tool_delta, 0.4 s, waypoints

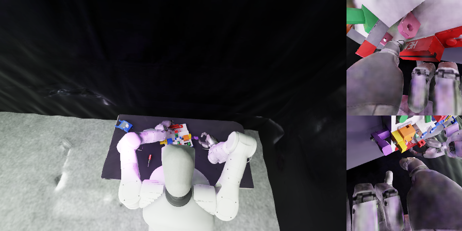R 247 1174 529, -57 71 42, -58 2 -81, 26, tips -39 -77 198, -35 -109 197, -18 -75 99, 1 -78 91, 19 -87 80. L 31 1267 676, 48 86 14, -25 -1 97, 36, tips -46 73 198, -44 118 199, -17 75 101, 3 76 93, 21 82 84. Camera 1324, 2 85 53, 100 -2 0

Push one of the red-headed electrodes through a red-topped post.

R500500500500500500501i500501500 L500500489500500500503t500500500i500500500
